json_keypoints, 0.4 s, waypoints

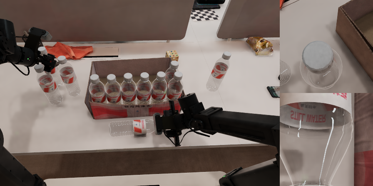R 265 -108 41, 34 56 -75, 89 6 45, 33. L 438 312 243, 62 -32 -72, -45 -89 1, 54. Camera -119 8 714, 64 -4 -77, -5 -100 1
{"right": {"points": [225.0, -175.2, 131.6, 241.9, -109.2, 29.3, 289.0, -106.0, 52.7]}, "left": {"points": [363.3, 349.8, 329.0, 421.1, 278.9, 243.1, 454.3, 344.9, 242.6]}}

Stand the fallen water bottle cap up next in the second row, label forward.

{"right": {"points": [212.7, -117.6, 246.2, 209.6, -42.1, 150.0, 255.7, -49.7, 154.0]}, "left": {"points": [363.2, 349.9, 328.8, 420.9, 278.6, 243.0, 454.5, 345.2, 242.6]}}
